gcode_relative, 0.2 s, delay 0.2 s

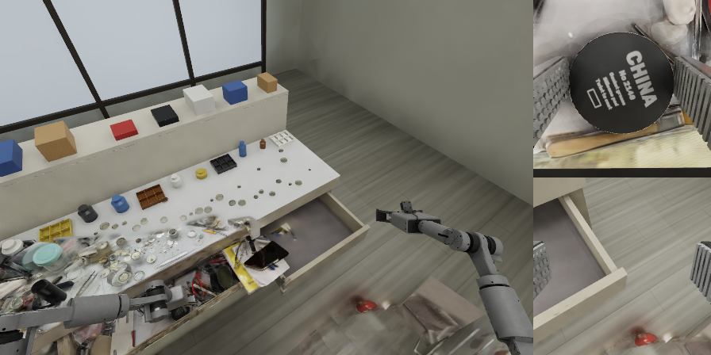R 598 -438 128, 74 -1 -67, 1 -100 2, 81. L 362 316 -153, 13 6 -99, 37 -93 -1, 64. Base. Camera 60 3 858, 69 0 -72, 0 -100 1

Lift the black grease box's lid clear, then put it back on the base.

T2 G91 G1 X0.1 Y0.3 Z0.1 A0.1 B-0.1 C0.0 S80.6
